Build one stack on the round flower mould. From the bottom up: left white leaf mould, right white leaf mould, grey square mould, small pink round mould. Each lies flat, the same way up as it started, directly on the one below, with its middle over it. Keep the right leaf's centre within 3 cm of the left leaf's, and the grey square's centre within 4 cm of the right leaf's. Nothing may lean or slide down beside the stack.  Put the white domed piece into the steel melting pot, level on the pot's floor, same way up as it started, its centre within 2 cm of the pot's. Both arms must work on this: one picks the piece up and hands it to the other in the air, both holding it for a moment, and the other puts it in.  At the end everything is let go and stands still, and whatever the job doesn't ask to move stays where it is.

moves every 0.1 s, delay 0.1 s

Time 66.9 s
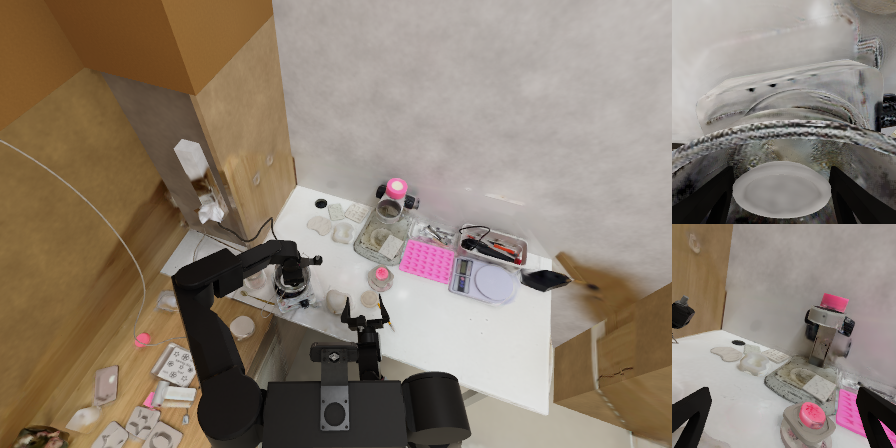C555 R527767366495486599597476501099e581787266 L467793394501600500519500402065e412711352

L499502498
L499502498
L499502498
L499502499
L499502499
L499502499
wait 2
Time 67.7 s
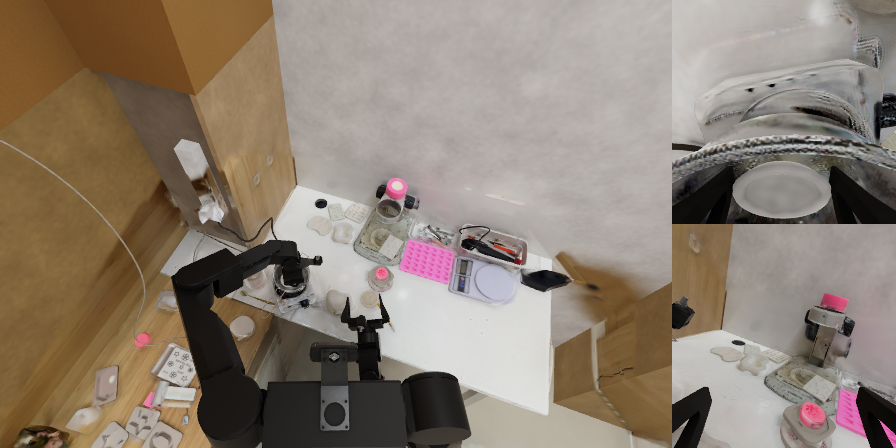C555 R527767366495486599597476501099e581787266 L468793394501600500519500402065e412711352

L499501499500500501514
L499501499500500501506
hold
L502494504
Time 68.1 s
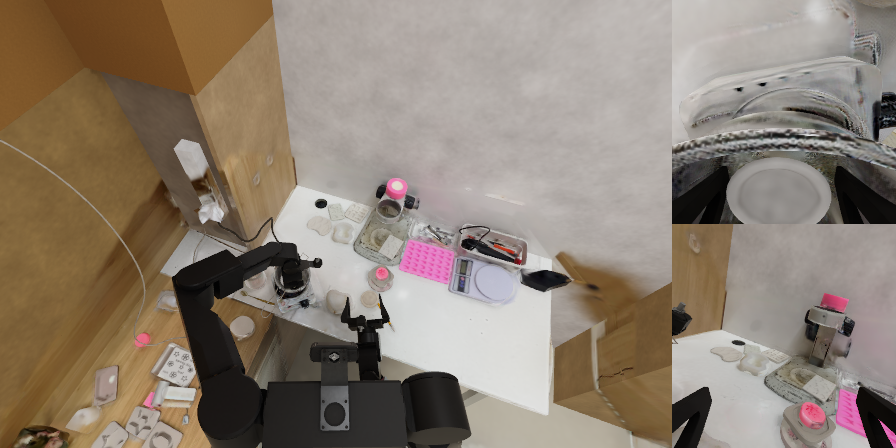C555 R527767366495486599597476501099e581787266 L467795392500600498519499402071e412712352

L502493505
L502494504
L502496503
L502492502
L501487502
L502481502
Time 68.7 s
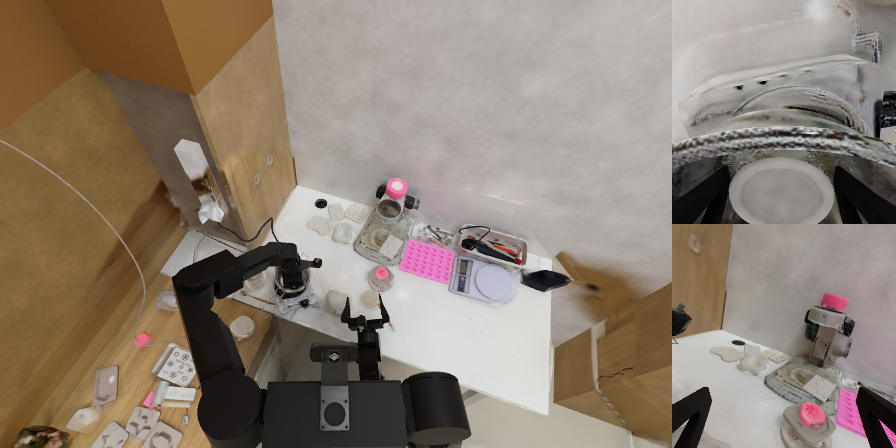C555 R527767366495486599597476501099e581787266 L466794393498600499519500402070e412711352

L503478500
L505468499
L503460498
L501451500502500498518
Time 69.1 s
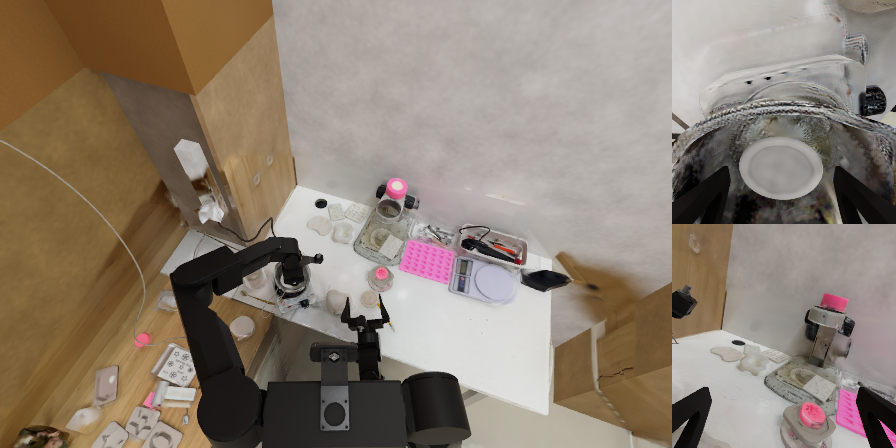C555 R527767366495486599597476501099e581787266 L468785393498600498519499402070e411706352

L500447500501500498518
L502458498501501498518e495466497
L502470499502501498510e499468498
L497486496500502501505
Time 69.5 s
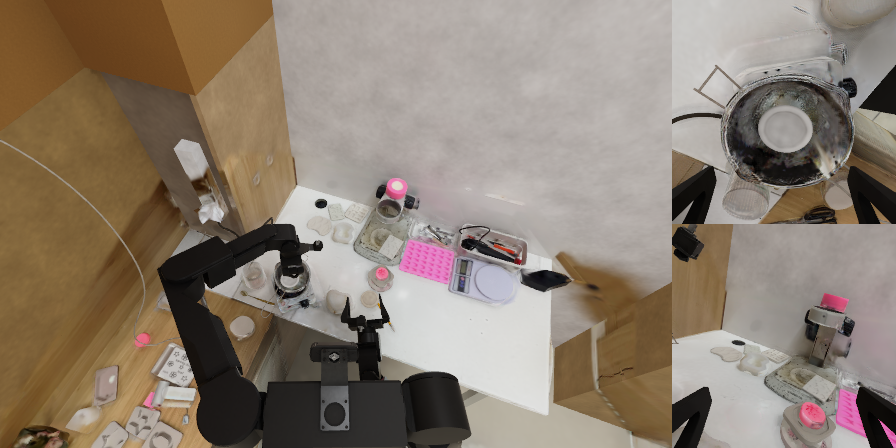C555 R527767366495486599597476501099e581787266 L468769394500600500520500402092e408697351

L498498495
L498503493
L499503494
L499503494
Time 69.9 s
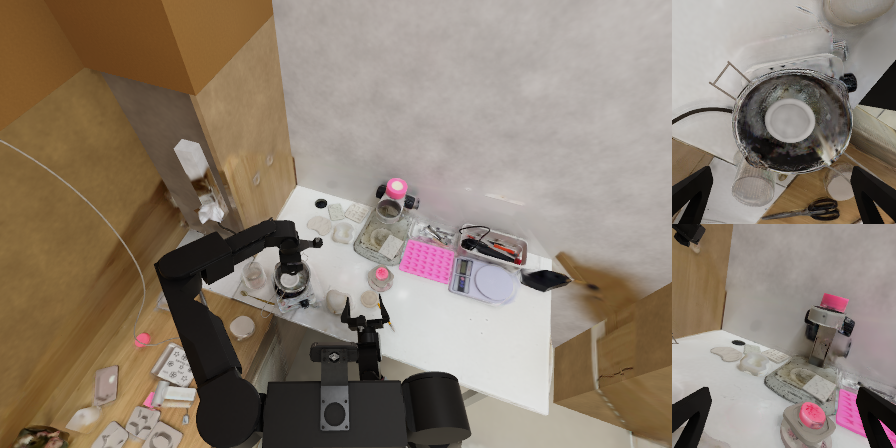C555 R527767366495486599597476501099e581787266 L468766395500600502519502402094e409692351

L499503494
L498502495
L499502497
L500502498
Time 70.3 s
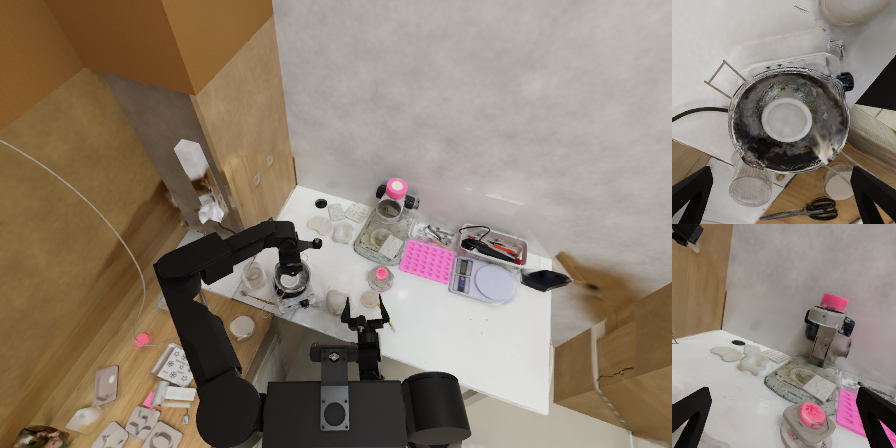C555 R527767366495486599597476501099e581787266 L468766394500600501519501402094e408692351

L500502498
hold
hold
hold
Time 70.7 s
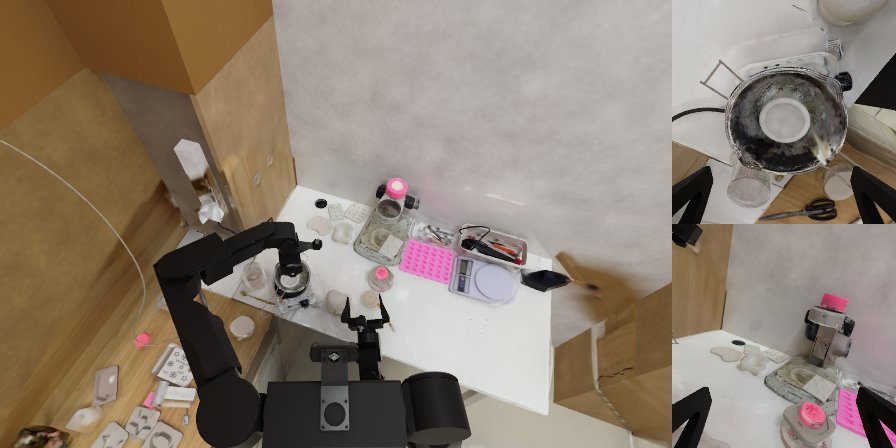C555 R527767366495486599597476501099e581787266 L468766393500600500519500402094e408693351

hold
hold
hold
hold
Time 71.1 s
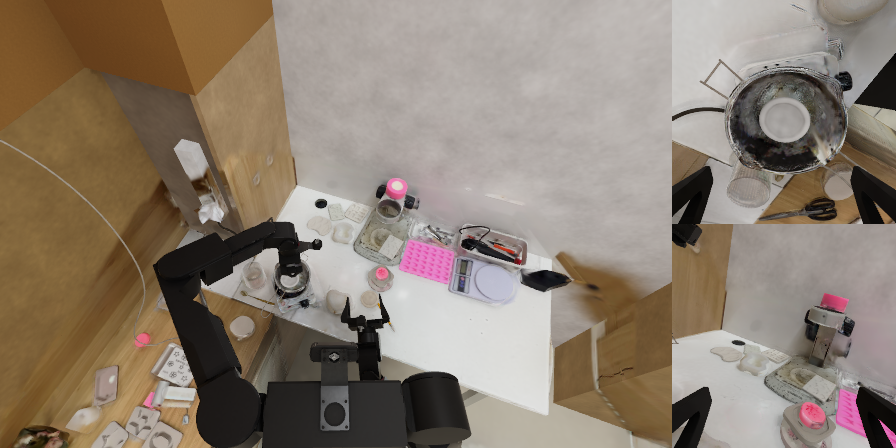C555 R527767366495486599597476501099e581787266 L468766393500600500519500402094e408693351

hold
hold
hold
hold
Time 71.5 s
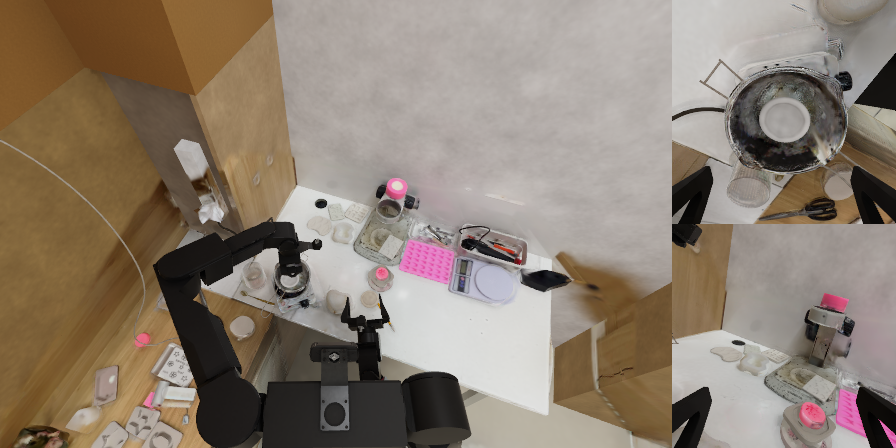C555 R527767366495486599597476501099e581787266 L468766393500600500519500402094e408693351

hold
hold
hold
hold
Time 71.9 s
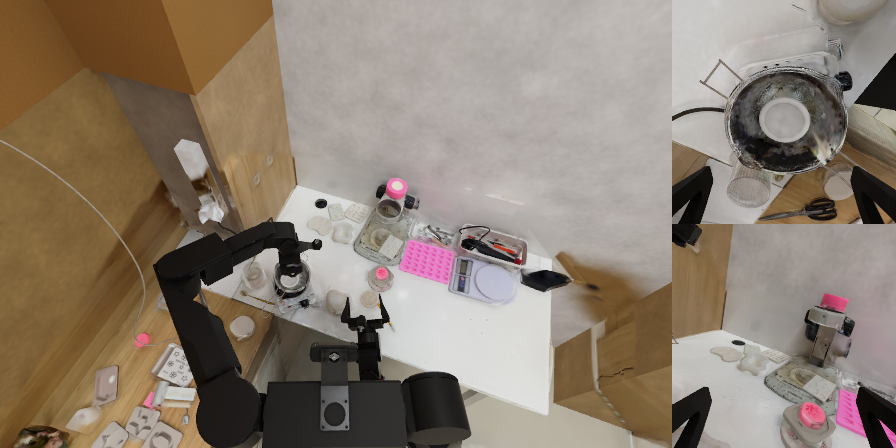C555 R527767366495486599597476501099e581787266 L468766393500600500519500402094e408693351

done
